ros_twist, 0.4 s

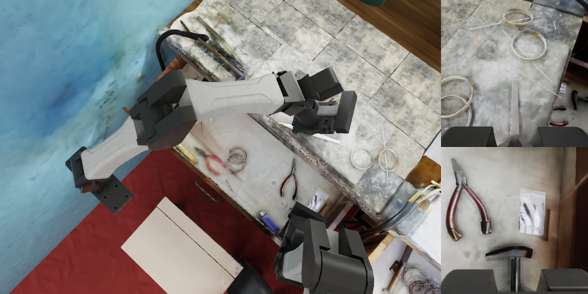R 286 -197 -197, 64 5 -77, 20 -97 11, 11. L 480 -24 16, 26 -59 -77, -91 -41 0, 9. Camera 149 -7 755, 18 17 -97, 68 -74 -1

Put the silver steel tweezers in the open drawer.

right_twist: {linear: {x: 0.026, y: 0.004, z: 0.055}, angular: {x: 0.02, y: -0.01, z: -0.02}}
right_gripper: {position: 0.000}
left_twist: {linear: {x: -0.004, y: 0.001, z: 0.083}, angular: {x: -0.04, y: -0.07, z: 0.00}}
left_gripper: {position: 0.000}
